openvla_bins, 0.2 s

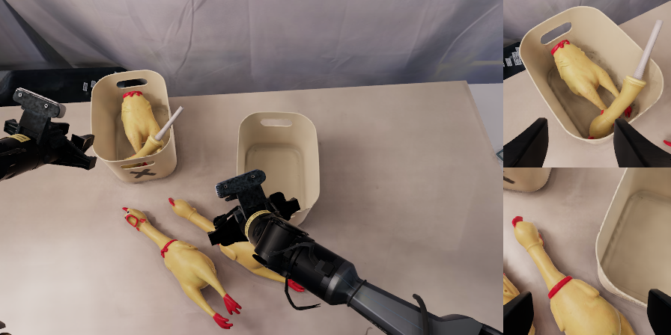R -11 85 735, -22 -9 97, 92 -35 17, 81. L -330 -61 729, 20 -29 94, 91 41 -6, 48. Camera 905, 0 -44 -90

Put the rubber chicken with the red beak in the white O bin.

112 141 129 117 124 111 241 110 136 117 127 126 118 125
